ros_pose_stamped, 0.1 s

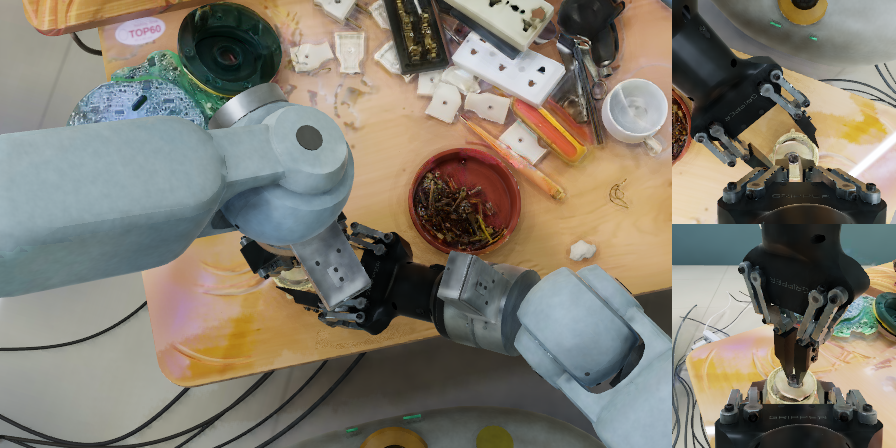R 336 46 23, 45 72 -53, 85 -53 0, 52. L 337 42 40, 1 0 -100, -32 95 0, 12. Camera 124 53 1061, 23 -5 -97, -22 -98 0
right_pose: {position: {x: 0.3365, y: 0.0460, z: 0.0227}, orientation: {x: -0.764, y: -0.424, z: -0.426, w: 0.236}}
right_gripper: {position: 0.0523}
left_pose: {position: {x: 0.3374, y: 0.0424, z: 0.0398}, orientation: {x: -0.161, y: 0.987, z: 0.000, w: 0.003}}
left_gripper: {position: 0.0120}

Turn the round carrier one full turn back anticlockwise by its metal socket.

right_pose: {position: {x: 0.3365, y: 0.0459, z: 0.0227}, orientation: {x: -0.764, y: -0.424, z: -0.425, w: 0.237}}
right_gripper: {position: 0.0395}
left_pose: {position: {x: 0.3374, y: 0.0433, z: 0.0387}, orientation: {x: -0.255, y: 0.967, z: 0.000, w: 0.002}}
left_gripper: {position: 0.0000}
